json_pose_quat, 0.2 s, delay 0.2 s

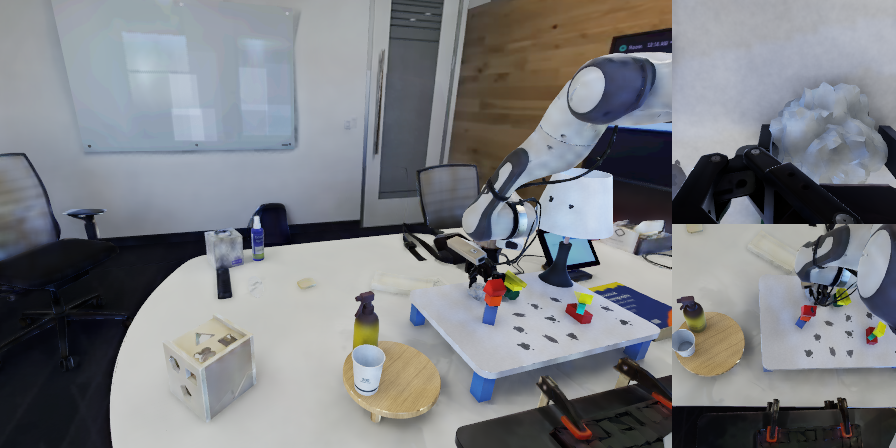R 610 -98 108, -2 -2 -100, 100 -1 -2, 77. Camera -146 612 662, 90 -28 -34, -29 -96 3
{"arm": {"position": [0.610, -0.098, 0.108], "rotation": [0.001, -0.711, -0.703, 0.011], "gripper": 0.077}}

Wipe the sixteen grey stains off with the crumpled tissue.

{"arm": {"position": [0.605, -0.049, 0.103], "rotation": [0.016, -0.712, -0.702, 0.016], "gripper": 0.037}}
